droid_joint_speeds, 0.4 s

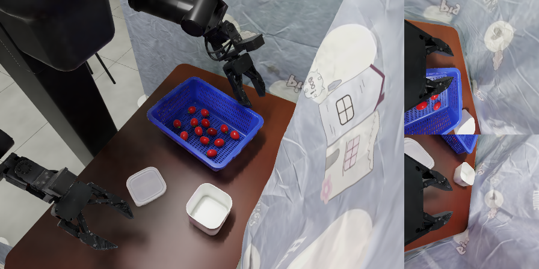R joints 57 -16 0 -118 -7 2 -2, 214 -262 178, 78 6 -62, 12 -99 5, 66. L joints 30 7 13 -117 -7 34 -29, 333 296 159, 66 -18 -73, -27 -96 -1, 66. Camera 453 -306 803, -27 50 -82, 88 48 0

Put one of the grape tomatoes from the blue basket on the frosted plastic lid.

[0.29, -0.15, -0.05, 0.09, -0.06, -0.34, -0.20, 0.62, -0.56, 0.30, -1.26, -0.41, -0.67, 2.14, 0.03, 0.61]
